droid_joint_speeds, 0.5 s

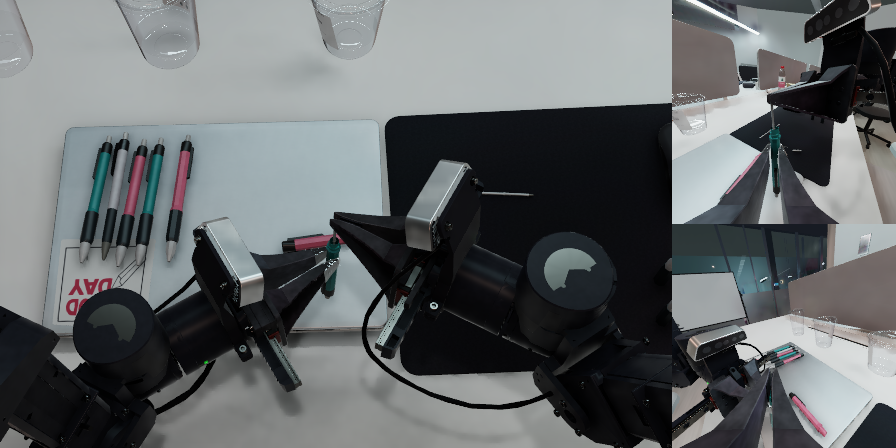R joints 32 98 35 65 -29 7, 332 6 162, 48 88 1, 87 -47 -15, 3. L joints -28 112 26 88 33 -3, 324 29 107, 49 -87 2, -87 -49 7, 9. Camera -3 4 849, 44 1 -90, -1 -100 -2

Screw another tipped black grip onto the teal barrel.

[0.00, 0.00, 0.00, 0.00, 0.01, 0.00, 0.84, 0.00, 0.00, 0.00, 0.00, 0.00, 0.00, 1.00]
